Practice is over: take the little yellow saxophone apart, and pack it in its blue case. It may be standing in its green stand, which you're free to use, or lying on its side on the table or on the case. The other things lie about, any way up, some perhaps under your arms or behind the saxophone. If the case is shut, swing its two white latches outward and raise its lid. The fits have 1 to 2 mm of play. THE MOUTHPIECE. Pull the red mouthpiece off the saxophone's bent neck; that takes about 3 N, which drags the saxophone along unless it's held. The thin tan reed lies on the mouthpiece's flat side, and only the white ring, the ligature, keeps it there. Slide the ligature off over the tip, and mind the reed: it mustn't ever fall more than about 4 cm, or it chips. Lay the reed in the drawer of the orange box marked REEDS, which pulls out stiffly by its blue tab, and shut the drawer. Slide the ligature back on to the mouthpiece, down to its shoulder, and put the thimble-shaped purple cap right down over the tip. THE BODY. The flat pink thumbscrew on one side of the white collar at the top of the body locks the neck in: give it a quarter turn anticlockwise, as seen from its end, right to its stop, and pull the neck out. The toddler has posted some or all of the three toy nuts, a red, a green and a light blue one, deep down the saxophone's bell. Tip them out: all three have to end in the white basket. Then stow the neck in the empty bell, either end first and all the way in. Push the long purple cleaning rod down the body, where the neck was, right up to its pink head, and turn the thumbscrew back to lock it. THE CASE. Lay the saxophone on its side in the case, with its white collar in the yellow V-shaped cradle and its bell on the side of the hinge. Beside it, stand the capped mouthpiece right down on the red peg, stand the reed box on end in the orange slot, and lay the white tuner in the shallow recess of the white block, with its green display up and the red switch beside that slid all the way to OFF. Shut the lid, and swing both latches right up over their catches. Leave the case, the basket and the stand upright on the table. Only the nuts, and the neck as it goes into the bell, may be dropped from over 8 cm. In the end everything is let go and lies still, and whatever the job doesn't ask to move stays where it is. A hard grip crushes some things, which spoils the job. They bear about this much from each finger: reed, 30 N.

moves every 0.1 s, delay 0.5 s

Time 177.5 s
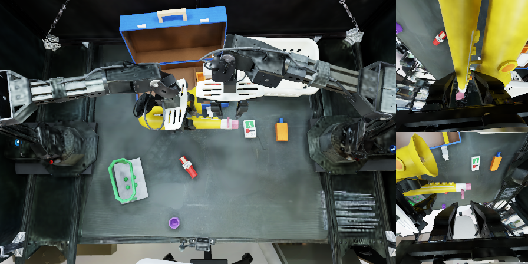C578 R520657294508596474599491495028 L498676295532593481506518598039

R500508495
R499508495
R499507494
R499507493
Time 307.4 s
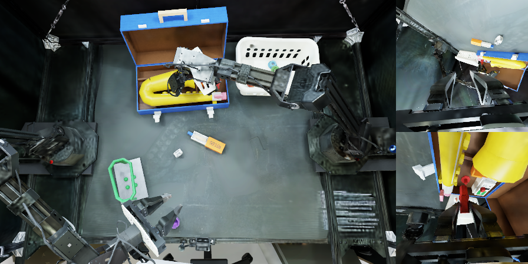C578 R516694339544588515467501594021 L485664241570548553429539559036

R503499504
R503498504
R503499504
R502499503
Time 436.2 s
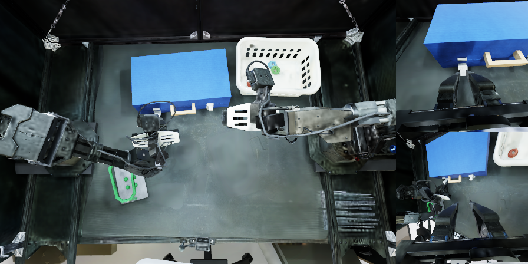C578 R519663296454583530588545510027 L462709308494554584600500507014

hold
hold
L500499500495500499500
L500498501491500499500
L500496502484500499500
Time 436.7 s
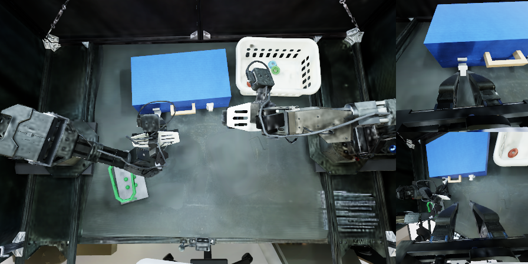C578 R519663296454583530588545510027 L462709308494554584600500507014

L500496502480500498500
L499496503478500498500
L500496503478500497500
L500496504478501497500
L499497504478501497500
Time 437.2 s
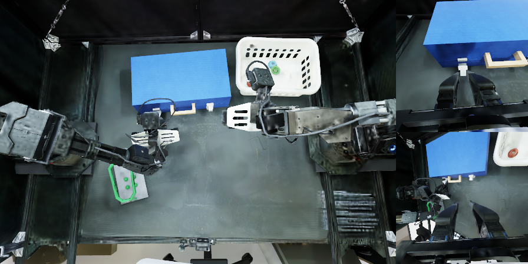C578 R519663296454583530588545510027 L462709308494559581600500507014

L499498504478500497500
L499498504478500498500
L498499505479499498500
L499499504478499498500
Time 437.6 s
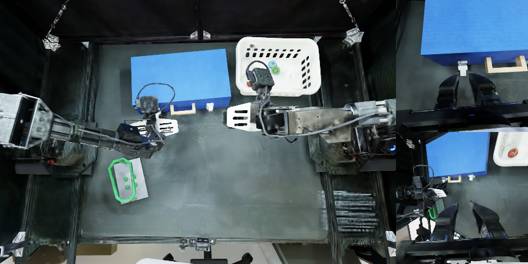C578 R519663296454583530588545510027 L462707308495575566600501507014

L499501503486499498500
L500501502493499499500
hold
hold
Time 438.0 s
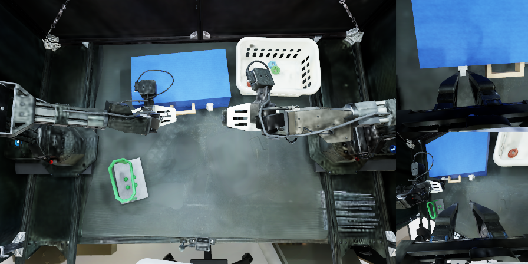C578 R519663296454583530588545510027 L462706310498591540600500506014

hold
L500501502
hold
L500501501500500500515
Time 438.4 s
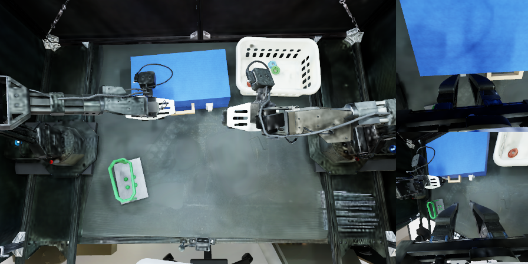C578 R519663296454583530588545510027 L461705310499597526600499507014

L500500502500500500515
L500500501500500500510
L502500498
L502500498
L502499498
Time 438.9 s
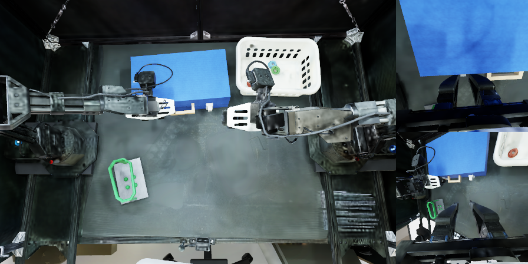C578 R519663296454583530588545510027 L461705310499597525600499507014

L502499498
L502499498
L502499498
L501485497
L501470497
L502457497
L502452497
L502452496
L502452497
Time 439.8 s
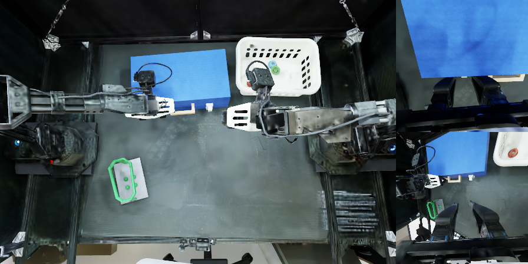C578 R519663296454583530588545510027 L461706310498597525600500508028

L502467498
L501482499
L502492500
L502494500
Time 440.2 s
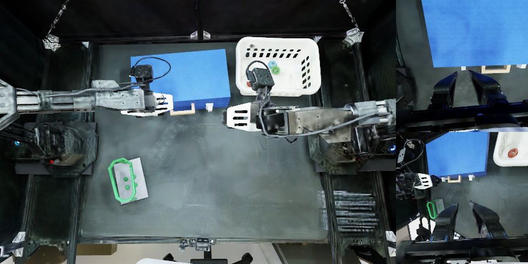C578 R519663296454583530588545510027 L461694309497597525600501508028

L502494500
L502494500
L502495500
L501497501
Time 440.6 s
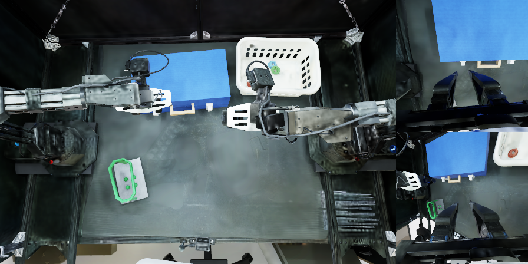C578 R519663296454583530588545510027 L461685309497597524600501508028

hold
hold
hold
hold
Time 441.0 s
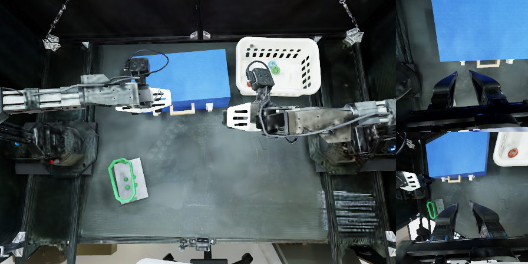C578 R519663296454583530588545510027 L461684309498597525600500508028

hold
hold
hold
hold
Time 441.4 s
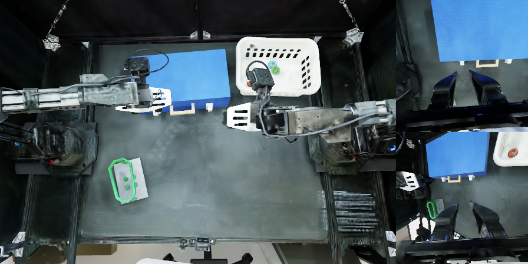C578 R519663296454583530588545510027 L461683309498597525600500508028

hold
hold
hold
hold
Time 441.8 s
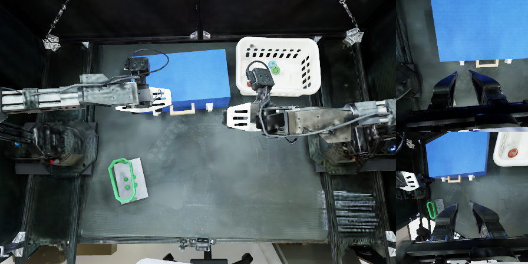C578 R519663296454583530588545510027 L461683309499597525600499508028

hold
hold
hold
hold
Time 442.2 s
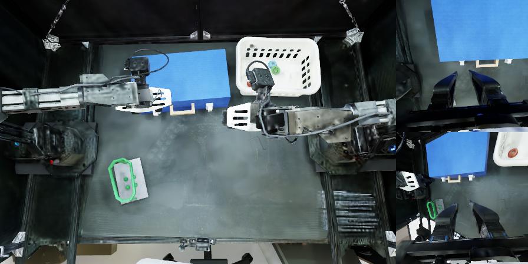C578 R519663296454583530588545510027 L461683309499597525600499508028

done
